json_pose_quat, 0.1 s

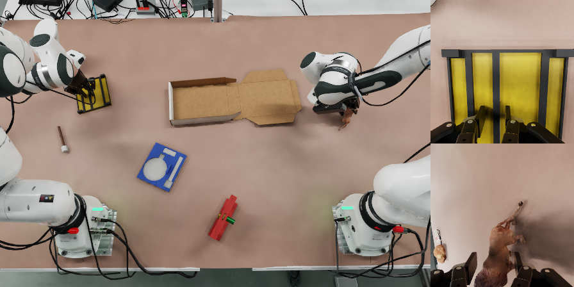R 412 -553 46, -27 -69 -67, 25 63 -74, 54. L 535 615 13, -1 0 -100, 31 -95 0, 30. Camera -91 14 1037, 34 1 -94, 0 -100 -1
{"right": {"position": [0.412, -0.553, 0.046], "rotation": [0.076, -0.172, -0.898, 0.397], "gripper": 0.054}, "left": {"position": [0.535, 0.615, 0.013], "rotation": [0.001, -0.988, -0.157, 0.002], "gripper": 0.030}}

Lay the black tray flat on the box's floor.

{"right": {"position": [0.408, -0.552, 0.037], "rotation": [0.079, -0.181, -0.898, 0.392]}, "left": {"position": [0.535, 0.613, 0.013], "rotation": [-0.003, -0.988, -0.156, 0.002]}}
